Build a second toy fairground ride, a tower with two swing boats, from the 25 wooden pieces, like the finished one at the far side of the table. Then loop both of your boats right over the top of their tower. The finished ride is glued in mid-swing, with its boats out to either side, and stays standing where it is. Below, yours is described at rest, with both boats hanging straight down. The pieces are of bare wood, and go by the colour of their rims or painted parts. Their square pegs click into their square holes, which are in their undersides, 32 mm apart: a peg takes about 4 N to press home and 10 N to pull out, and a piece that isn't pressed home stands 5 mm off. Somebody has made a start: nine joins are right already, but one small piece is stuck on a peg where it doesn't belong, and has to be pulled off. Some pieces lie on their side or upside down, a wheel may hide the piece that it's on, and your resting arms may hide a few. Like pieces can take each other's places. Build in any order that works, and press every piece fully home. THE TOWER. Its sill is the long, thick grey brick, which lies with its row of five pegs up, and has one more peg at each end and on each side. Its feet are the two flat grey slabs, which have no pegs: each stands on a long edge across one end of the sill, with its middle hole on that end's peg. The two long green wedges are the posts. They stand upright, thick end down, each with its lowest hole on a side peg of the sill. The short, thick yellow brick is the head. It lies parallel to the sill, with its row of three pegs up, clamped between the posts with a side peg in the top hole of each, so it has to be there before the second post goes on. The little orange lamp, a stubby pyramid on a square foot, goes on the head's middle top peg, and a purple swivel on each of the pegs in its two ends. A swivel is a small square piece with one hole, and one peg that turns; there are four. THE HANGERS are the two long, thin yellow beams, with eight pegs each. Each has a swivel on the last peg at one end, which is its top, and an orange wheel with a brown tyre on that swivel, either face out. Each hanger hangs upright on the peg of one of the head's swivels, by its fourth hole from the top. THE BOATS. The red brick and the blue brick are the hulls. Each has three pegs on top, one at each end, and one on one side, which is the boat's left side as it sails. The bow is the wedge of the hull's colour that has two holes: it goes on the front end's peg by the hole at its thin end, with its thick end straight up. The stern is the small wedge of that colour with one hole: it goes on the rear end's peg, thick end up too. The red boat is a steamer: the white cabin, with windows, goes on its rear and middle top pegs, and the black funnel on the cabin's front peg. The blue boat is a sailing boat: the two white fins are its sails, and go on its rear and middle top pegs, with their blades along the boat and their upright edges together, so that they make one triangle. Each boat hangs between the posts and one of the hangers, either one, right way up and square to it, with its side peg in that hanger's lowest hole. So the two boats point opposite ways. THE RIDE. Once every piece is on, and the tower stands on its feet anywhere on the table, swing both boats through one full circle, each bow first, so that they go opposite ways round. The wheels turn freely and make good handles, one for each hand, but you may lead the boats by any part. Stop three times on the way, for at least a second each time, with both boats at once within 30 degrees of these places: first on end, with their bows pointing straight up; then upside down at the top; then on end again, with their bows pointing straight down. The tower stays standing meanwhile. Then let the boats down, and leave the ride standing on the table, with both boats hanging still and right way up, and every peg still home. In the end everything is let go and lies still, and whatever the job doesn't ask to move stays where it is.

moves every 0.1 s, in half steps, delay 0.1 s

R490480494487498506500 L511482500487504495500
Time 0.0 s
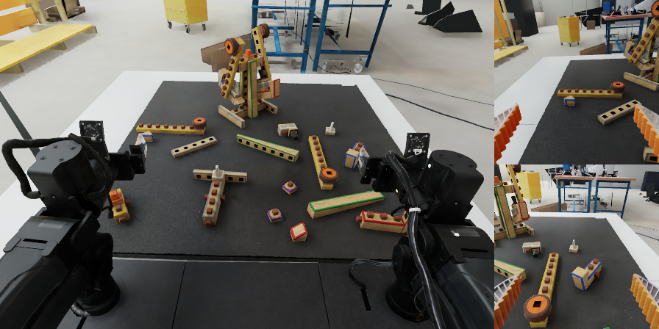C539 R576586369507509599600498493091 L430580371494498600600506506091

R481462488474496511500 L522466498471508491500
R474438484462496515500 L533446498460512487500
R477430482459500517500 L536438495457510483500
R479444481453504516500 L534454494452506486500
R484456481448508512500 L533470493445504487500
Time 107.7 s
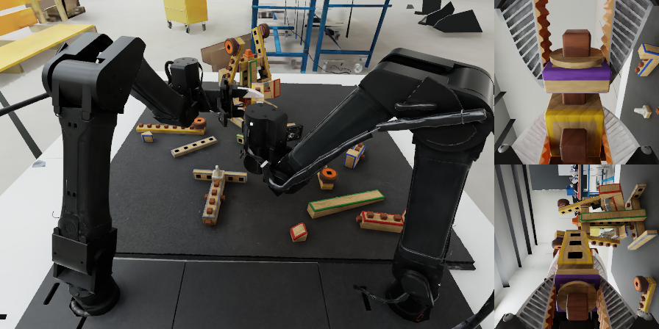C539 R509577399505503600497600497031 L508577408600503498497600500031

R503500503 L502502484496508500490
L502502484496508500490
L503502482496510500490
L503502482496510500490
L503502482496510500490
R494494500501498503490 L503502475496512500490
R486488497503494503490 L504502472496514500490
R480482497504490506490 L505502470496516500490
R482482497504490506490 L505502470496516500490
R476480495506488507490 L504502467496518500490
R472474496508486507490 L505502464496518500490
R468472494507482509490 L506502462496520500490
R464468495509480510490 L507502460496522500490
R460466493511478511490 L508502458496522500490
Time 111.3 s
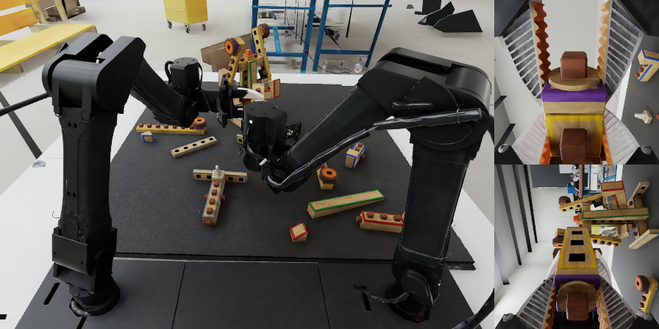C539 R508576400504502600498600498031 L508576407600503495497600500031

R500488504 L508498439493530502490
R500488504 L508498439493530502490
R498490499 L504498456493520502490
R497492497502500501490 L501498470494512500490
R496492494 L498496482496506500490
R496492494 L500496483496506500490
R494494493 L497496490496502500490
R493494491 L496496499496498500490
R493496491 L494496504496496500490
R494496489 L495496509496492500490
R492496488 L492496514496490500490
R492498486 L492496521496486500490
R492498486501498498490 L491496524496484500490
R492498486 L491496524496484500490
R492498486 L491496524496484500490
R492498486 L491496524496486500490
R491498486 L491496522496486500490
R494498487 L491494522496486500490
R495498490 L491496524496486500490
R497498490 L491496524496486500490
R495498490 L491496524496486500490
R495498490 L491496524496484500490
R495498490 L491496524496484500490
R495498490 L491496522496486500490
R495498490 L491496522496486500490
R495498490 L491496522496486500490
R497498490 L491496524496486500490
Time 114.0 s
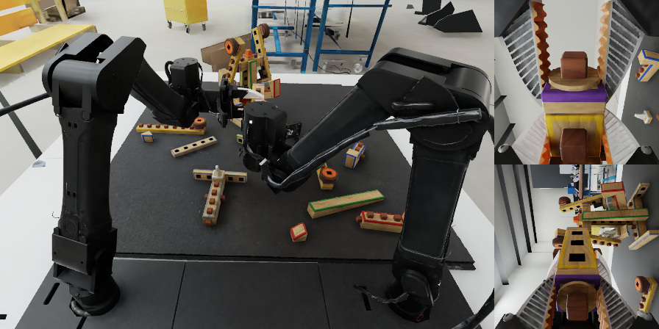C539 R508576400504502600499600498031 L509576407600503495497600500031

R495498492 L489496524496486500490
R494498493 L491496522497486501490
R494498493 L491496522497486501490
R494498493 L491496522497486501490
R494498493 L491496522497486501490
R494498493 L491496522497486501490
R494498493 L491496522497486501490
R494498493 L491496522498486499490
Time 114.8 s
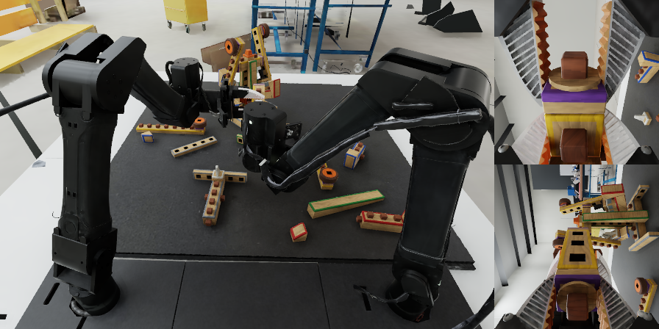C539 R508576400505502600499600498031 L509576406600503494497600499031

R494500493 L491496522498486499490
R495500496 L494498521500488500490
R495500496 L493496523500488500490
R495500496 L493496523500488500490
R497500497500498500534 L496498511500494500490
R497500497500498500534 L500500500500500500490
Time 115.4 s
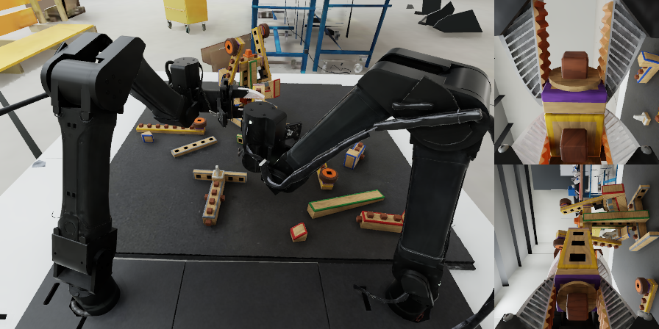C539 R508576399505502600499600498036 L509576407600503495497600499031

R499500497500498500522
R512500507 L500498489500506500490
R519498490500504500500 L500498489500508500490
R523496468499506497500 L501498487500508500490
R548486486496512488500 L499496487503508499490
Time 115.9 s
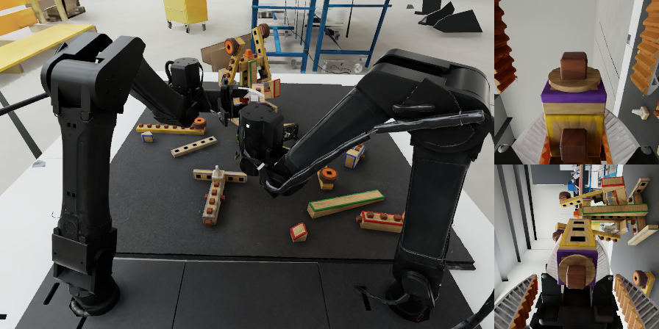C539 R505577396502502600501600498063 L509577408600504498496600498031

R575468518495520479500 L499496487503508499490
R582472538492522476500 L499496487503508499490
R592484550488524470500 L507496492491506501490
R589492552483520466500 L516496498482502502490
R587492553481518465500 L523496502475500503490
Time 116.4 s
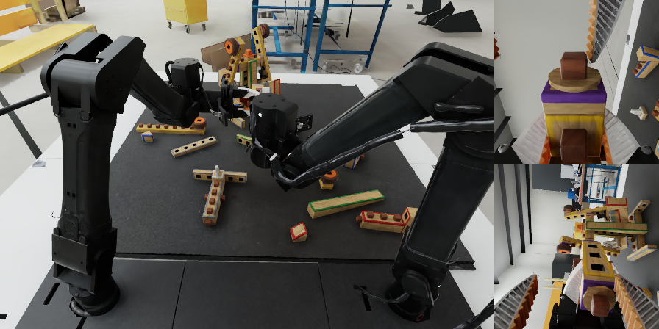C539 R515571397509503600509599496063 L509577408600504499496600495031

R588484551481516465500 L526492506471500504490
R584480549481512467500 L535486505471500504490
R585480548480510469500 L537484504471502504490
R587478542479510471500 L536486501469500503490
R589480536477510472500 L536488501468500505490
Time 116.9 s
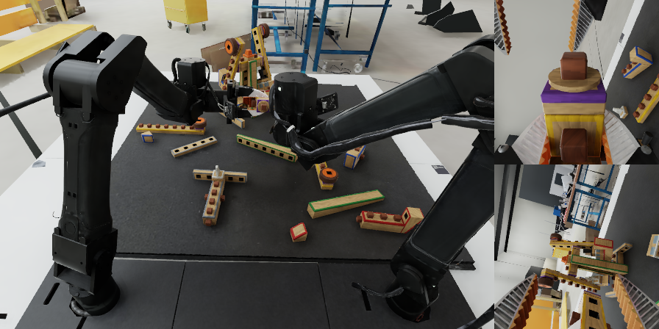C539 R532568405522509597527595485063 L512578411600508504493597475031

R588482532477508472500 L534488500468500505490
R594482523476508474500 L535484498471500504490
R596484518474508473500 L536484497471500504490
R596482513475508475500 L536486495471500504490
R596482507474508477500 L536482495471500504490
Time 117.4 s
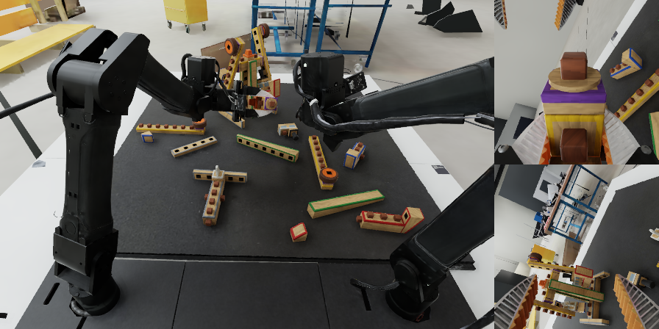C539 R548564409532516593540587471063 L516580414598515509491588454031

R598484501472508478500 L534482494471500504490
R598484495471508480500 L533482493471500504490
R568488496480506486500 L536484490466496504490
R539494498486502492500 L540486490461494506490
R519500501491500496500 L542486486459494508490
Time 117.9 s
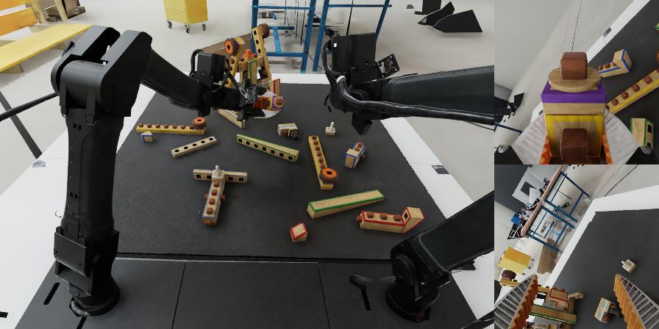C539 R564561409540524589547577458063 L520582415596523513490575435031

R516496502 L542486486458492509490
R514490503 L539490483458490509490
R516488504 L535494481455490511490
R516486504 L535498477455488511490
R516486504 L533498476457488511490
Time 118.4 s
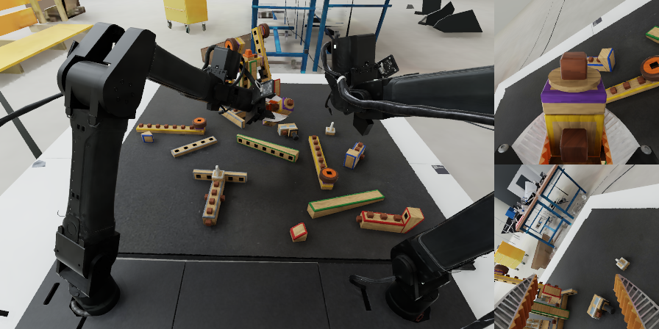C539 R564562409539526588550575456063 L525586414592537515493553415031

R516486504 L532504474457488511490
R516486504 L530506471457486511490
R518486505 L529510470458486514490
R516486504 L527516468458484514490
R516486504 L524520464457484516490
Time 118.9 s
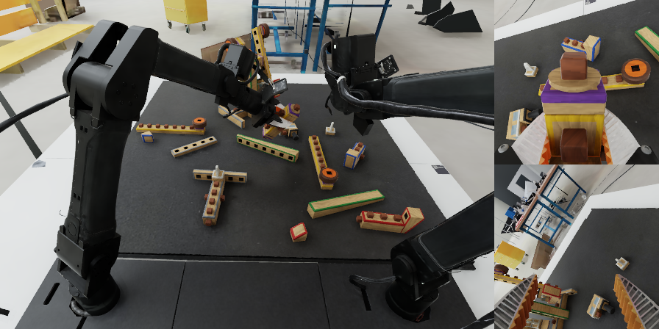C539 R564562409539526588550575456063 L528590410584552516501528404031

R516486504 L523526464459484517490
R518486505 L519532462459482518490
R518486505 L519538462460482521490
R514486503 L516546459459480523490
R512490502 L515552456459480523490
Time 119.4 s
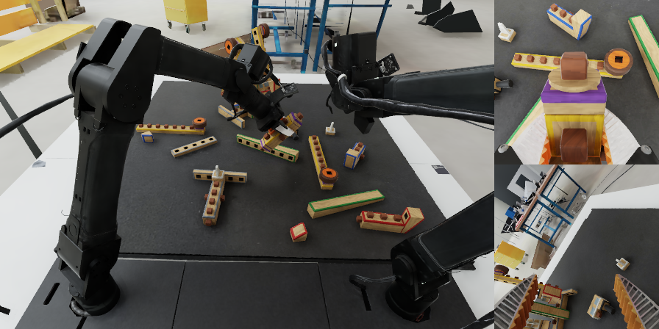C539 R564561409539526588549575456063 L528594405572568515514507401031

R506494500 L509564454458478525490
R504496500 L505574453459478529490
R504496500 L502574451461478530490
R504494500 L500570449463478531490
R504494500 L497566447464476531490
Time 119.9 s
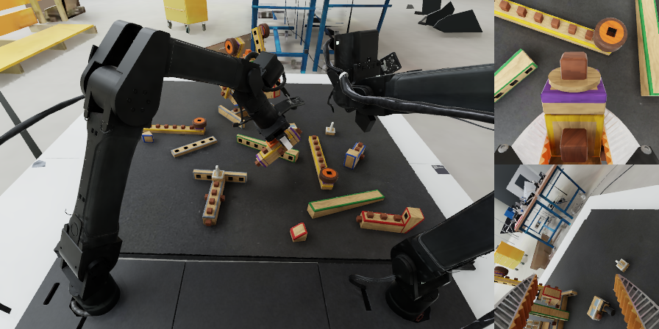C539 R565561409539527588549575455063 L526603398556582511531491405031

R504494500 L495566447466476534490
R504494500 L489564444469476535490
R504494500 L486564443470474538490
R504494500 L478560440472474539490
R503494499 L475558441473474541490
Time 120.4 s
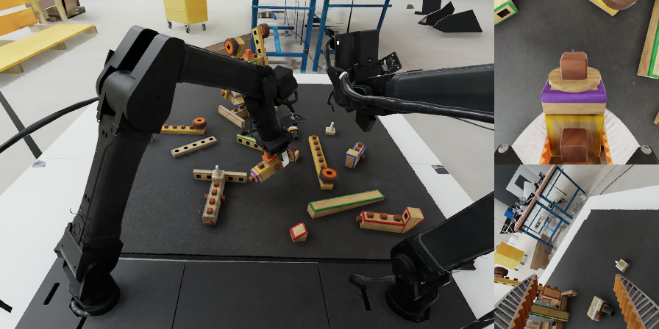C539 R565561409539527588549575455063 L522611389534594507550488414031

L471556442477474543490
L468554443479474543490
L476546452483482534490
L485550462484488524490
L492554471487492517490
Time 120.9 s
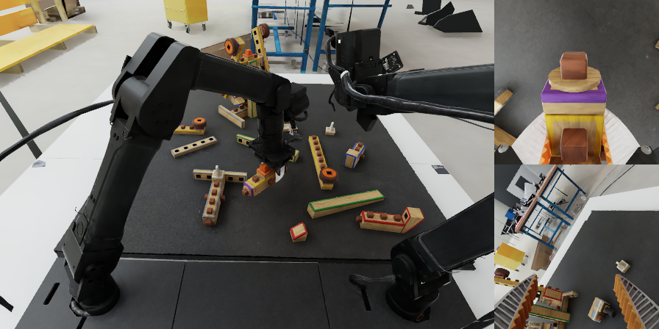C539 R565560409539526588549575456063 L516616382512599503565495424031

L497558475489496513490
L498560471487498512490
L499560470485500511490
L499562470486502509490
L499562470486502509490
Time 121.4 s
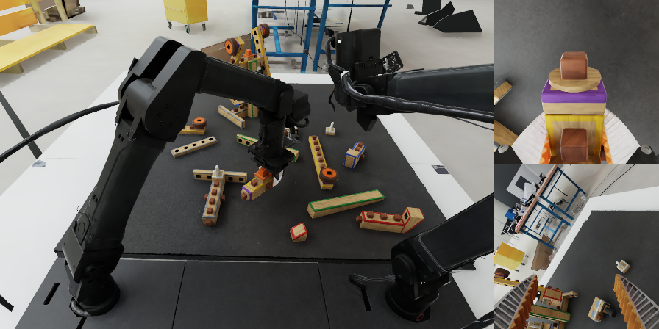C539 R565560409539526588549575456063 L515620382506600504569498427031

L499560470486502509490
L503560471488502508490
L504554472487502506490
L506548474488502504490
L509544478489504502490
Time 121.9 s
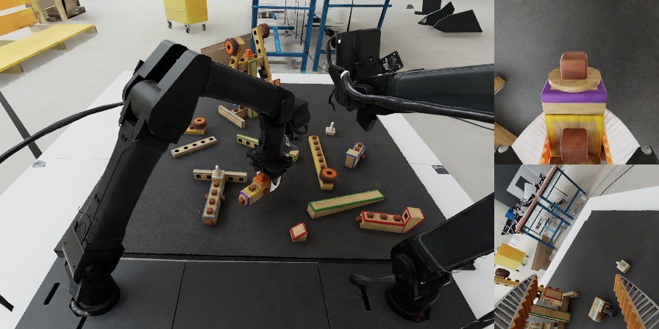C539 R565560409539526588549575456063 L514623380502600502570500428031

L509544478489504502490
L509544478489504502490
L509544478489504502490
L509544478489504502490
L509544478489504502490
L508538479490504503490
L508520484494502500490
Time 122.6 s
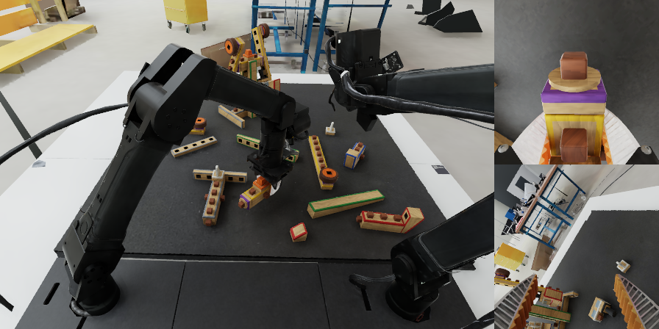C539 R565560409539526588549575456063 L513627379500600500569500428031

L508504490
L508498495
L506496496
L506494496
L506494496
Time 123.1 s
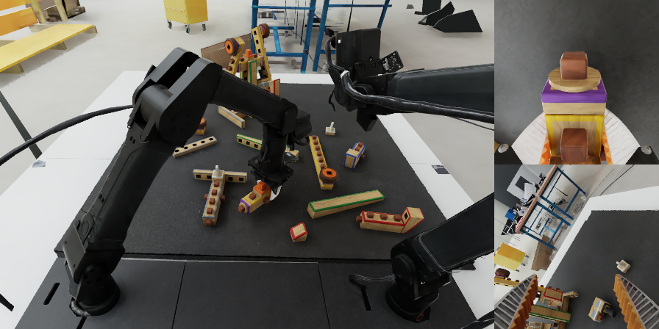C539 R565560409539526588549575456063 L514629378499600499569500427031

L506496496
L506494496
L506494496
L506496496
L506496496
L506494496
L506496496
L506496496
L506496496
L506494496
L506494496
L506494496
L505494498
L506506496
L508514497500502496490
L508520495
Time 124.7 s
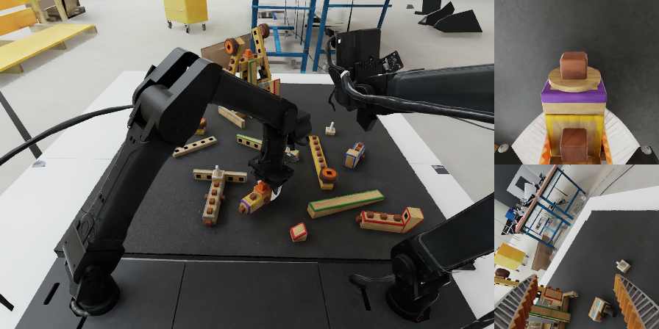C539 R565560409539526588549575456063 L514629378500600499569499427031

L507516494
L508516497
L507518498
L503524499
L501522496
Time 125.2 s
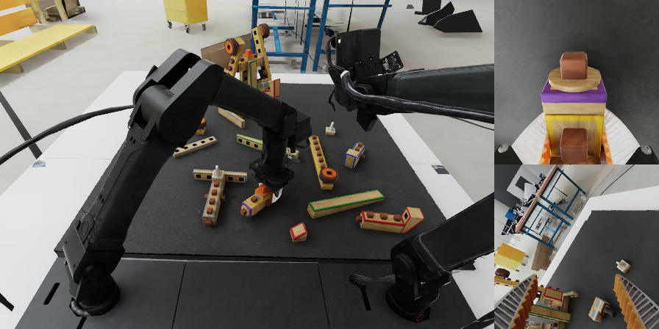C539 R565560409539526588549575456063 L515631378502600500568499427031

L500522496
L501520496
L501516496
L501514496
L500512496
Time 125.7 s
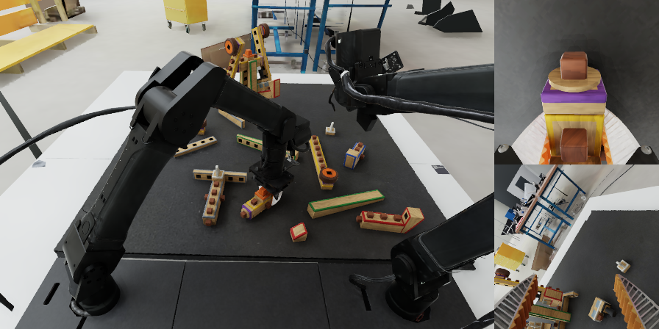C539 R565560409539526588549575456063 L515633378502600500568499427031

L500510496
L500508496
L499506497
L499506497
L499506497
L499506497
L499506497
L499506497
L499504497
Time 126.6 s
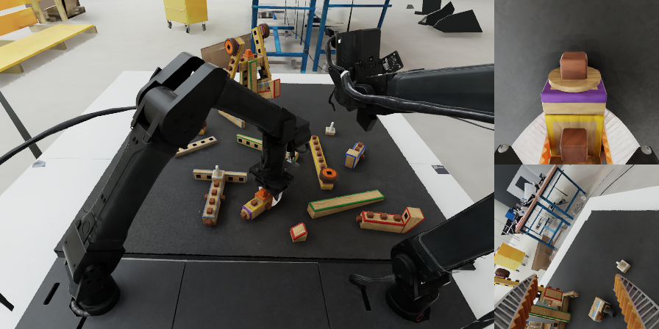C539 R565560409539526588549575456063 L515634378502600499568498427031

hold
hold
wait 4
R500502500500500500475 L499502497499500502533
R500502500500500500475 L499502497499500502533
R500500500500500500486 L500502500500500500522
